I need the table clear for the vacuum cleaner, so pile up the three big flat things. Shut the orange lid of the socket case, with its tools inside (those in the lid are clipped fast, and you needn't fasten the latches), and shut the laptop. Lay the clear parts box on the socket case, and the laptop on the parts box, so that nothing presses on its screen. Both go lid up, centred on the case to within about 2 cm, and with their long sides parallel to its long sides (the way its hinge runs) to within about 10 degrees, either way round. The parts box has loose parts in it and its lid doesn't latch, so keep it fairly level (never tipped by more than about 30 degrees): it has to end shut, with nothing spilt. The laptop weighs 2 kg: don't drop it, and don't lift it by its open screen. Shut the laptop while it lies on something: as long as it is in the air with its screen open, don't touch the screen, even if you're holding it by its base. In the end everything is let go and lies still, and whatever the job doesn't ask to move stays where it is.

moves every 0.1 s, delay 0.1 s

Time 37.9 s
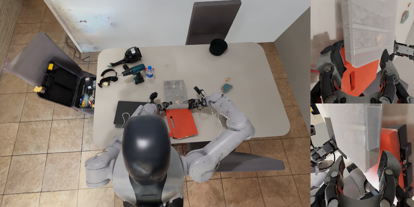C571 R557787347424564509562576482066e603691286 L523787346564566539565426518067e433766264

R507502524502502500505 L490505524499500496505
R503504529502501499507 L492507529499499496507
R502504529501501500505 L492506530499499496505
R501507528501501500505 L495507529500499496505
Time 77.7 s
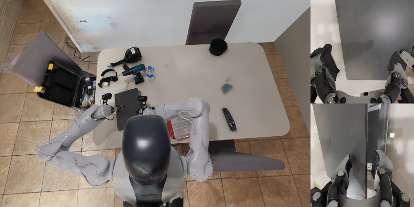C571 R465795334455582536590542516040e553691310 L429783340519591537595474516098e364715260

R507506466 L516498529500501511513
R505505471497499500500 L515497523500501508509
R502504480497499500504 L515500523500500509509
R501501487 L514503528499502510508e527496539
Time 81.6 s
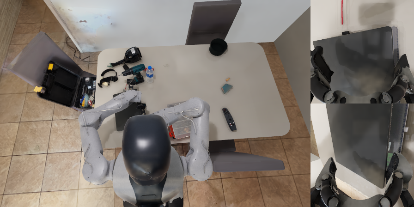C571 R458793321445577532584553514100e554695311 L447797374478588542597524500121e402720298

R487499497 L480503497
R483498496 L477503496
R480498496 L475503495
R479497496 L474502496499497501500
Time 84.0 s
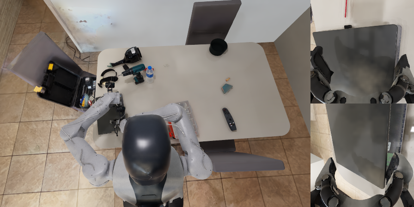C571 R421793315446578532584552514101e524707306 L408797365474590535596523512121e379723280

R478497494e489516495 L474502494499496501500
R478497494 L473502493499496501500
R479497494 L475501494499496501500
R479496494 L474501494500497501500
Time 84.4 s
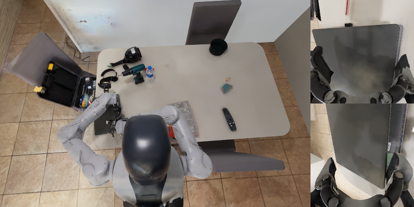C571 R414793314446578532584553514101e520712304 L402797363473590534596523515121e376722277

R479496495500499503500e491515494 L474501495
R479496495500499504500e494517494 L473502495
R480497495499500504500 L474502495
R480496494499500504500 L473502494
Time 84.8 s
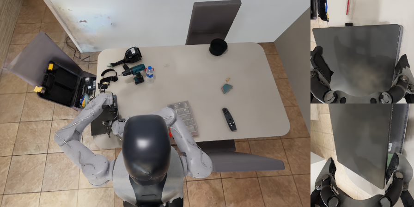C571 R407792313444576532583555514101e516716302 L396797362473590534596523515121e373722274

R480495494499500504500 L472502494e493503488
R480496494499499504500 L472501495499498502500e494504488
R481496495500499503500e492514492 L474502495499497502500
R486496496e496515494 L478502495500497502500
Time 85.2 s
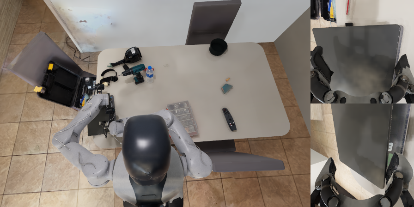C571 R401791312441574532581557515101e513718300 L390796361473590534596523515121e371722271

R488497496499500503500 L480502496
R489497496499500503500 L481502496
R489497496 L481501496
R490497496500499502500 L482501496
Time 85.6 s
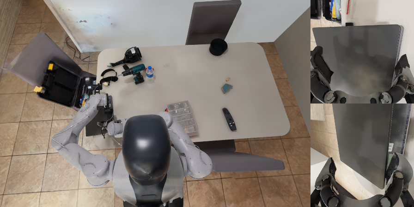C571 R398791311440574532580559513101e512722298 L387797360473590534596523515121e370722270

R492497497 L484502496
R493497498500500502500e499509497 L485502497
R491497498e499512495 L485502497
R490497498499500503500 L484502496
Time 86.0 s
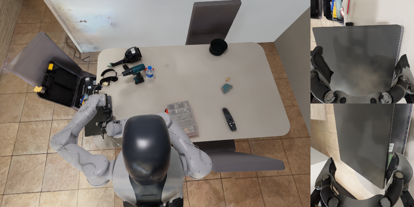C571 R396791311439573532579560514101e511724297 L385797360473590534596523515121e370722269

R493497498499500503500 L485502497
R496497498 L487502497
R497497498 L488501497
R497497498 L488501497
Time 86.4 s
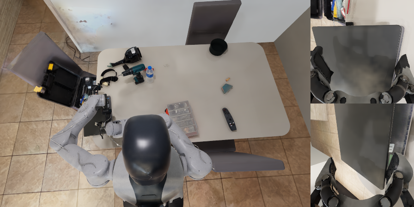C571 R395791311438572531578561513101e511726296 L384797360473590534596523515121e370722269

R497497498 L488501497
R498498499 L489501498
R498498499 L489501498
R499499499 L489501498
L489501498
L489502498
L489501498
L489501498
L489501498
L489501498
L489501498
R507497501499500502493 L498500499
R515495502499500505493 L507498500
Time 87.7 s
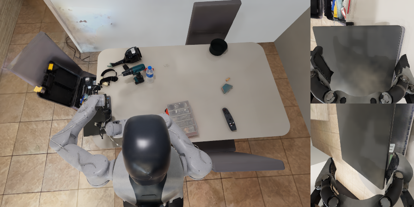C571 R394790310436571531576563514099e513727297 L384797360472590534596524516121e369721268

R519493506499501506481 L506483499501499498500
R519493509499501507484 L504469498503500493500
R518494511499501506490 L495463499504499493500
R517494513499502508482 L486476492505499490491
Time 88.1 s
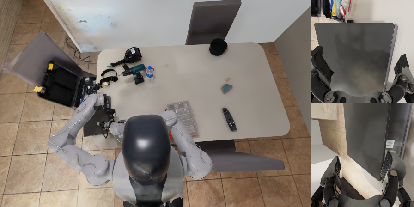C571 R399785310428564529569572512080e521729301 L385788359477591535597517518120e367718264

R514492514498502510483e528512506 L479487485507499486491
R500500512498502509485e512515499 L469499477507498485481
R486507511497502508494 L468505475506498485485
R487509506498501504500 L477506482503498491491
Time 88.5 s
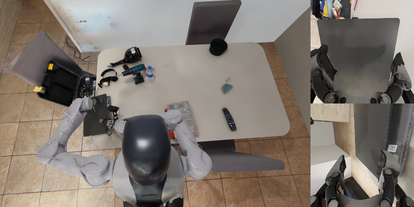C571 R398782314420552529556582509061e527732302 L378786352499590544598493518100e361713251

R496521509 L476506483504498491485
R499532513 L477506481506499486487
R502529512 L472506482503497491491
R503529509 L474507483503498491485
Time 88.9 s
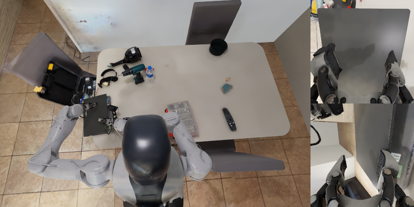C571 R395789317419551528555583509060e523735299 L369788346511586549596477519086e358706241

R502534509 L476508480506499486486
R504530508 L472508481503497492491
R505519506 L473509480502498492485
R504511505e502509496 L476507481505499486487
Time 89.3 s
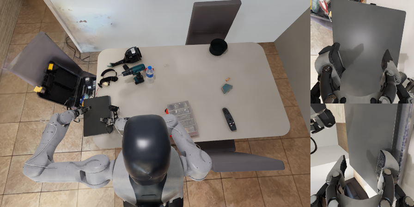C571 R395796319419551528555583509060e521738297 L364789341527579556590459515068e357702236

R505510505e503509496 L473509482502497492491
R508508507 L475509482503498492486
R512507510 L476507481506499486487
R511507510 L475511482502497491491
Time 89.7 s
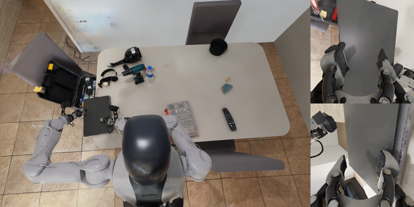C571 R395797320419551528555583509060e522739296 L354791334539568562581442512049e358703236

R516503517 L483516486501498495492
R523500523 L489516490503500493493
R525501533 L489526490500499495495
R522505533 L494527495
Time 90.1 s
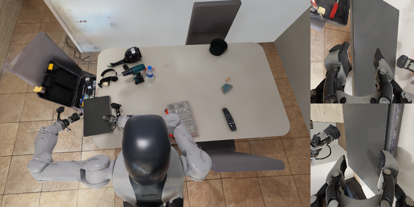C571 R401796326419551527555583509060e526738299 L348798329543563564576436512041e358709238

R516506526 L500519498
R510508523 L500509499
R506510521 L499503499e501506497
R505510520 Le501505497
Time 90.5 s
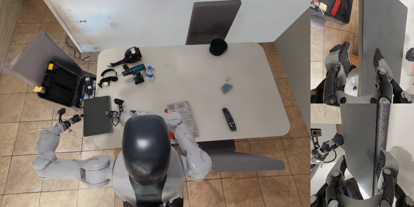C571 R404797334419551528555583509060e528737300 L349803329544564564576436512041e359713240

R504510515
R503509510
R503509508
R503508507
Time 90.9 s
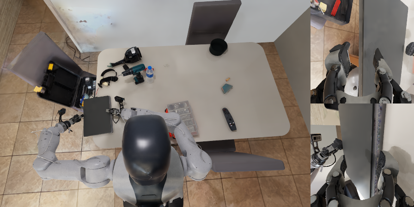C571 R403798338419551528555583509060e526737299 L349803329544564564575436513041e359714239

R503508508e498506496
R503508508e497506496
R503508508
R503508507
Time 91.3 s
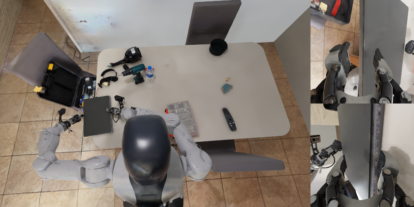C571 R403799340419551528555583509060e524738298 L348803329543564564575436513041e359714239

R503507505
R504506503
R504505502
R504505502
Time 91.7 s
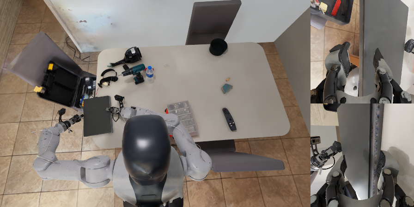C571 R403800341419551528556583509060e524738297 L348803329543564564576436513041e359714239

R505505503
R505505503
R504505502
R503503502
R502502502
R501501501
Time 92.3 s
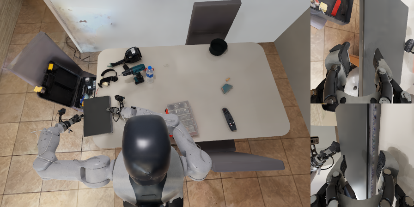C571 R404801341420552529556582509060e524738297 L348803329543564564576436513041e359714239

hold
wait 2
R499503500 L500504501
R498505500 L499509502
R497504499 L500509502
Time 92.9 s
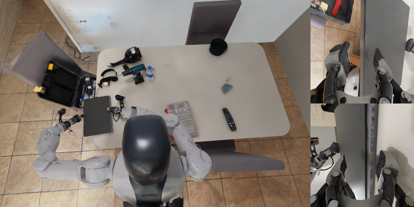C571 R404802342420553529557582508060e523738297 L348805329543564563576436513041e359715240

R497501498 L500507502
R498499499 L500506501
R499499499 L501506501
R498499499 L501506500
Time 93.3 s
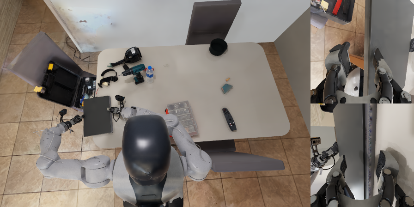C571 R404803342420553529557582508060e523739297 L348808329543564564576436513041e360718241

R499499499 L500506499
R498499499 L500508499
R497500499 L500510498
R495500500 L501509498
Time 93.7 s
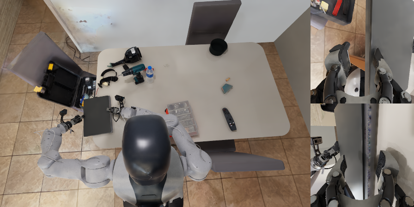C571 R403802342420552529557582509060e522739296 L348809329543563564575436512041e360720242

R493500499 L502509498
R491500498 L502509498
R488500497e487504490 L503508498
R488500497e486504489 L503506498
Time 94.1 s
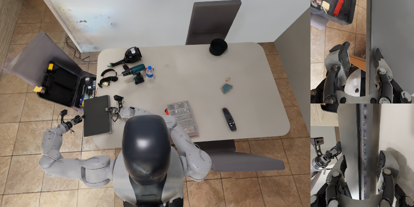C571 R400802341420552529557582510060e518739294 L347811329543563565576436513041e361721242

R488500497 L503505497
R493500498 L508496501499501500524
R497499499 L512487506499501500524e497491492
L519490513500502500540e498496495
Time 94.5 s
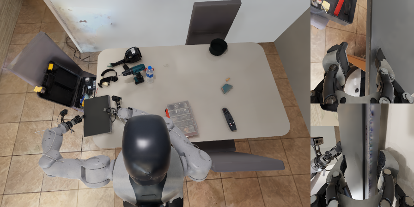C571 R397803341420553529557582508060e515739292 L350810330543564563576436513062e361721242

R499498500 L519495519501501500531
R499498500 L520505519501500499520
R499498500 L519509519501500499506
R499498500 L518506515
